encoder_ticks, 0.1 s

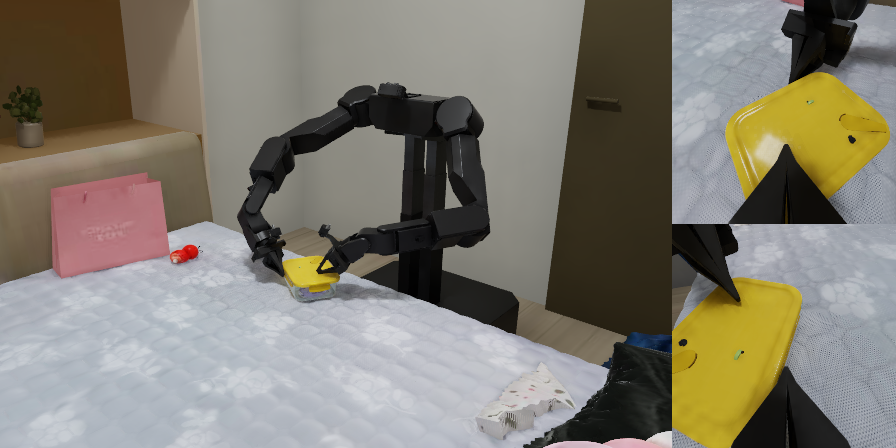R joints -66 17 102 -36 -55 49 -8, 555 -48 44, 12 79 -60, 98 -18 -4, 0. L joints 37 -27 -48 75 42 -30 -35, 507 68 71, 37 -68 -63, -88 -47 -1, 0. Camera 1700 1211 818, -70 -63 -34, -67 74 0
1294,2243,3209,1636,1417,2609,1953,0,2472,1736,1499,2900,2521,1702,1655,0

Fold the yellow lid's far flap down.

1262,2241,3211,1682,1430,2639,1947,0,2482,1733,1504,2913,2546,1706,1618,0
